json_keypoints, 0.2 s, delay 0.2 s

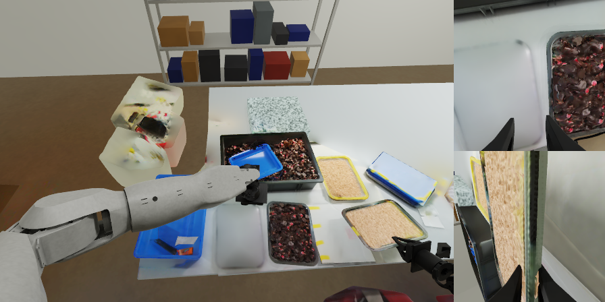R 448 -544 85, 80 19 -57, -56 -11 -82, 14. L 561 -32 182, 20 -19 -96, -16 -97 16, 28. Base. Camera 158 61 915, 66 1 -75, 0 -100 -1
{"right": {"points": [351.9, -567.6, 153.7, 457.0, -542.5, 98.8, 438.0, -546.3, 71.1]}, "left": {"points": [537.0, -8.9, 297.9, 557.0, -55.0, 186.3, 564.6, -8.1, 178.6]}, "base": [0.0, 0.0, 0.000]}

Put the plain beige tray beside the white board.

{"right": {"points": [348.2, -609.4, 144.4, 451.8, -595.0, 84.8, 440.6, -596.3, 68.3]}, "left": {"points": [531.4, -19.2, 294.4, 549.3, -66.7, 182.8, 556.1, -18.2, 174.4]}}
